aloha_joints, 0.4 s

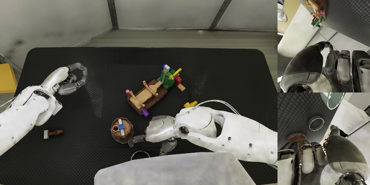R joints 72 -44 -6 105 -107 15 17, 277 23 82, -42 27 -87, -55 -84 0, 93, tips -56 -45 201, -53 -153 200, -18 -77 99, 1 -78 93, 19 -85 82. L joints 67 -62 -2 77 -54 -15 19, 546 252 149, 29 -82 -50, 95 32 2, 0, tips -38 94 188, -39 99 189, -21 74 101, -1 77 95, 18 83 84. Camera 176 52 786, 42 0 -91, 1 -100 0
[1.168, -1.076, -0.030, 1.348, -0.941, -0.261, 0.337, 0.00, -0.038, 0.094, 0.188, -0.039, 0.099, 0.189, -0.021, 0.074, 0.101, -0.001, 0.077, 0.095, 0.018, 0.083, 0.084, 1.257, -0.765, -0.112, 1.831, -1.870, 0.268, 0.291, 0.98, -0.056, -0.045, 0.201, -0.053, -0.153, 0.200, -0.018, -0.077, 0.099, 0.001, -0.078, 0.093, 0.019, -0.085, 0.082]

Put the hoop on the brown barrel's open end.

[1.168, -1.076, -0.030, 1.348, -0.941, -0.261, 0.337, 0.00, -0.038, 0.094, 0.188, -0.039, 0.099, 0.188, -0.021, 0.074, 0.101, -0.001, 0.077, 0.095, 0.018, 0.083, 0.084, 1.172, -0.711, -0.145, 1.712, -1.945, 0.178, 0.324, 1.00, -0.056, -0.046, 0.201, -0.053, -0.152, 0.200, -0.018, -0.077, 0.099, 0.001, -0.078, 0.093, 0.019, -0.085, 0.082]
